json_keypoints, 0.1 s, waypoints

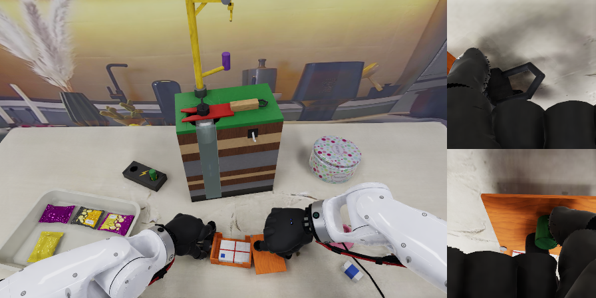R 334 -101 48, -19 14 -97, -56 -83 -1, 12, tips -24 -133 203, -15 -143 198, -30 -119 117, -5 -123 123, 0 -119 94. L 365 57 13, -12 -49 -86, 98 -18 -3, 25, tips -5 122 219, 1 151 207, -11 112 130, -3 124 111, 16 121 105. Camera 71 -10 673, 69 2 -72, -2 -100 -4
{"right": {"points": [356.9, -117.8, 164.6, 343.0, -87.7, 48.1, 325.2, -114.0, 47.8], "thumb": [-24.2, -132.7, 203.5], "index": [-14.6, -143.2, 197.6], "middle": [-29.6, -119.0, 116.6], "ring": [-5.0, -123.0, 122.7], "little": [0.2, -118.8, 94.1]}, "left": {"points": [378.9, 115.8, 117.1, 387.2, 53.0, 12.7, 342.7, 60.9, 14.2], "thumb": [-4.8, 122.2, 219.3], "index": [0.5, 150.9, 206.7], "middle": [-11.0, 112.5, 130.2], "ring": [-3.2, 123.6, 110.8], "little": [16.4, 121.2, 105.2]}}

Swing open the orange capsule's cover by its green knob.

{"right": {"points": [358.9, -119.7, 164.1, 342.3, -95.4, 47.4, 331.1, -111.9, 47.2], "thumb": [-24.5, -132.9, 203.4], "index": [-14.6, -143.3, 197.7]}, "left": {"points": [378.4, 114.5, 117.3, 374.1, 54.3, 13.1, 354.5, 57.8, 13.8], "thumb": [-5.7, 122.8, 219.2], "index": [0.2, 151.7, 207.1]}}
